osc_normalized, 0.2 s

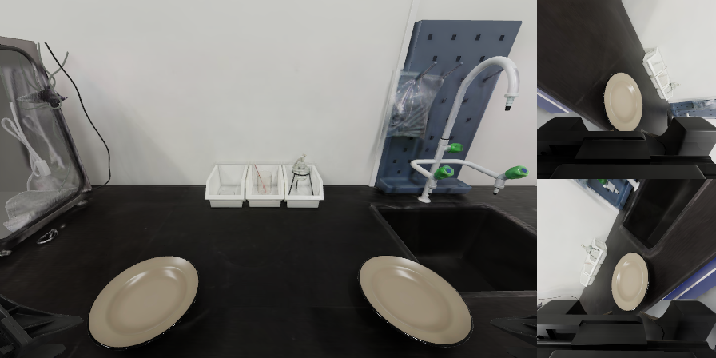R 277 -371 141, 86 15 -49, -35 -52 -78, 52. L 288 330 137, 85 -19 -49, 33 -54 78, 52. Camera 91 14 512, 90 -1 -44, -1 -100 1

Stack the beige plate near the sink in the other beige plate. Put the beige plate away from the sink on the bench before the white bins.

[0.001, -0.002, -0.085, 0.164, -0.017, -0.087, -0.40, 0.002, -0.001, -0.073, -0.166, -0.008, 0.079, -0.40]
